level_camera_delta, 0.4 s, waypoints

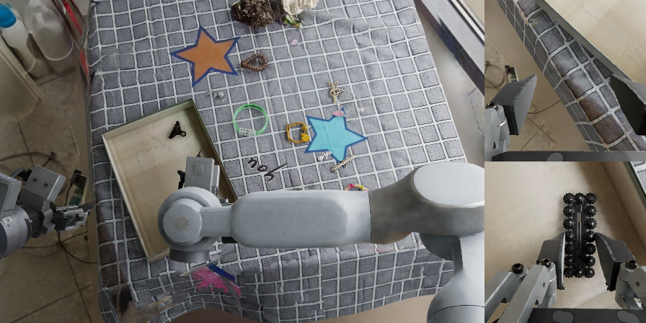R -67 952 271, 3 94 34, 100 0 -8, 29. L -307 851 251, 20 85 49, 92 0 -38, 69. Camera 972, 0 93 36, 100 0 0

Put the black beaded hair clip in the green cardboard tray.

R500501501501500500471 L499500500500500500501
